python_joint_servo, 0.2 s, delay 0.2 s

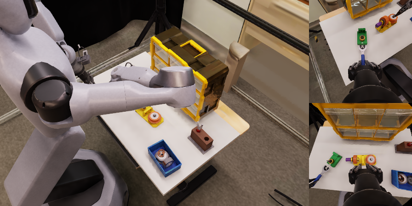R joints -153 -64 85 115 144 9 56, 388 -47 93, 34 3 -94, 10 -100 0, 21. L joints 148 26 -54 -125 -92 6 -35, 276 234 39, 32 -17 -93, -48 -88 0, 18. Camera -55 -728 1128, 38 50 -78, 79 -61 0
right.servo_j([-2.666, -1.115, 1.480, 2.001, 2.509, 0.154, 0.978])
right.gripper.move(0.021)
left.servo_j([2.579, 0.446, -0.944, -2.186, -1.600, 0.101, -0.609])
left.gripper.move(0.018)

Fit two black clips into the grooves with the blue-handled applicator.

right.servo_j([-2.660, -1.141, 1.446, 1.976, 2.516, 0.172, 0.942])
left.gripper.move(0.000)
